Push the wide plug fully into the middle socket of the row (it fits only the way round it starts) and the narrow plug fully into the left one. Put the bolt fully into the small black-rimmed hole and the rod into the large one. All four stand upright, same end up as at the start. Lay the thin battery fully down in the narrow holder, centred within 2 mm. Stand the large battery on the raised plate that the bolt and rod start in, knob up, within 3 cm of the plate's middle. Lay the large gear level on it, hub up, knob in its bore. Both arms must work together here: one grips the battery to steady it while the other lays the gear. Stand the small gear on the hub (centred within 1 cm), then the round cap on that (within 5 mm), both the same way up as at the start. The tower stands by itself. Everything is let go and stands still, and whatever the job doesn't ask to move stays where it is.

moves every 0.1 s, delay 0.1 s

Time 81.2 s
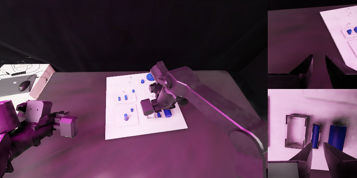C553 R527622311497599517594497535017 L434598297510563577599500487020

R506497501508452491527
R505497501508451489515
R506498501508451488500
R506498500508451487500
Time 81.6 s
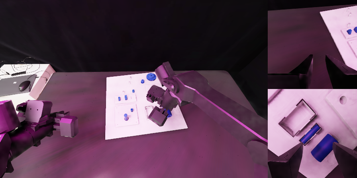C553 R529621311494597523551483585046 L434598297510563577599500487020

R507498499508452486500
R507499499508452485500
R507501499509452485500
R507503499509453483500
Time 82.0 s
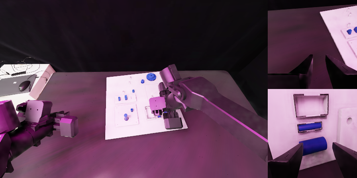C553 R532621311492595530483469594046 L434598297510563577599500487020

R506504498509453482500
R507504498509453481500
R507504497509453480500
R507504497510456480500
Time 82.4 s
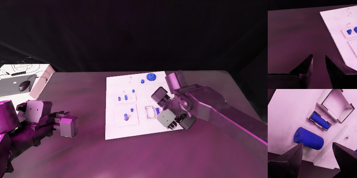C553 R535622310492593536423471557046 L434598297510563577599500487020

R507504496509458479500
R506503497508464481500
R505502497507469484500
R504502498505478488500
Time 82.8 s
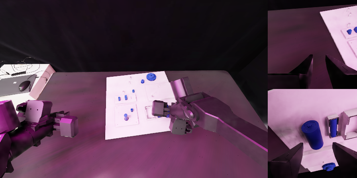C553 R537624309492590543401490503046 L434598297510563577599500487020

R503502498504484491500
R501501498502491495500
R501500499501495497500
hold
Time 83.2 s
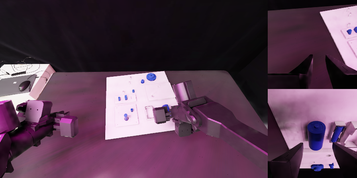C553 R538624309493589546402501483046 L434598297510563577599500487020

R500500499
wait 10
R500501502
R500503503
R501509505
R500514507
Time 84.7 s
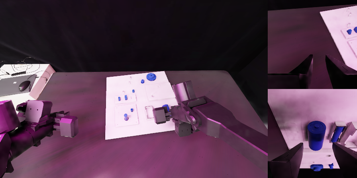C553 R538625309493589546402501482046 L434598297510563577599500487020

R500516507
R499516507
R499514506
R500512505
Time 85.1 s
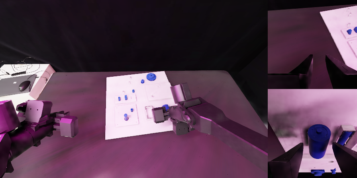C553 R538631312493589546402501482046 L434598297510563577599500487020

R500508503
R500506502
R500502501500500501476
R500501500500500501476
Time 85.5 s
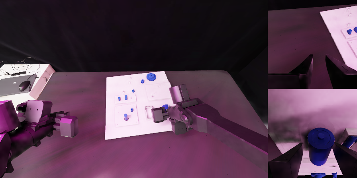C553 R538634313493589546402501482032 L434598297510563577599500487020

R500501500500499500489
R500501500500499500493
R500500500500500500493
R500501499500500500493
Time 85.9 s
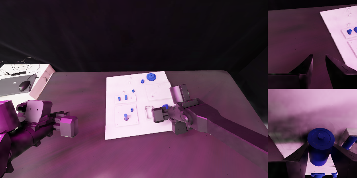C553 R538634313492588546402501482029 L434598297510563577599500487020

hold
hold
hold
hold
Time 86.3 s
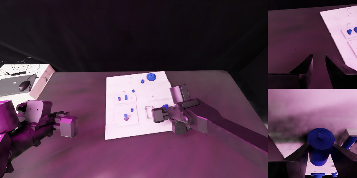C553 R538634313492588546402501482029 L434598297510563577599500487020

R500499500
R500496500
R500490500
R500484501500501501490
R499484505501510506490
R498486509502518512490
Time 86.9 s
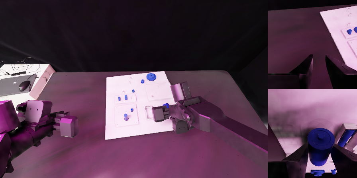C553 R538630313492588546401500483029 L434598297510563577599500487020

R498491514503529521504
R497493518504536526500
R498494520504540531500
R498495519503540533500
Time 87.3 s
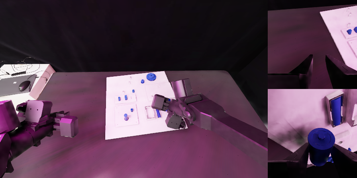C553 R537627319489584554407472524028 L434598297510563577599500487020

R498494519503539534500
R498494518503538535500
R498494518503536536500
R499494518502536538500
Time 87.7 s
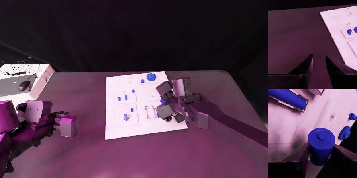C553 R536624327485575564455437563028 L434598297510563577599500487020

R499495517501534539500
R499495517502534540500
R499496516502532541500
R499497515501531542500
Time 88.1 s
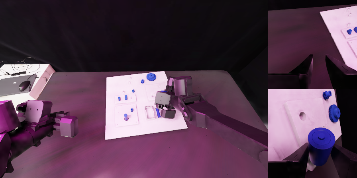C553 R535622334482565574525430567028 L434598297510563577599500487020

R499497514500529543500
R501496514501528543500
R500496511501524540500
R501496510500521537500
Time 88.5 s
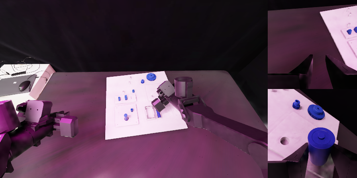C553 R535621340481553582582462543028 L434598297510563577599500487020

R500498508500516529500
R500499506500512523500
R500503503500507513500
R500508502500503506500
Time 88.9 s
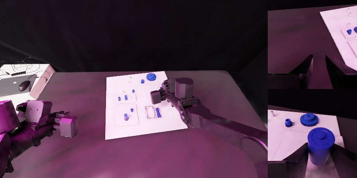C553 R535620343481546587597497523028 L434598297510563577599500487020

R500507501
R500505500
hold
hold
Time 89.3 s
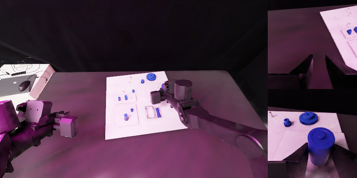C553 R535623343481546587598499521028 L434598297510563577599500487020

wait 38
R500502500
R501504500
R500504500
R500505500
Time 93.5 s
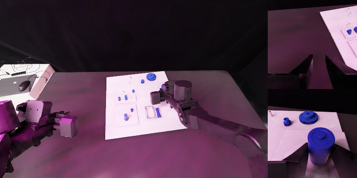C553 R535623343481546587598499521028 L434598297510563577599500487020

R500503500
R500503500
hold
hold
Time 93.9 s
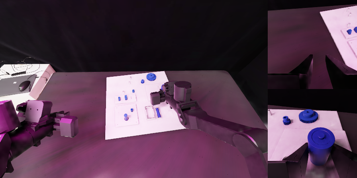C553 R535625343481546587598499521028 L434598297510563577599500487020

hold
hold
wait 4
R500499500500500501518
R500500500500500500518
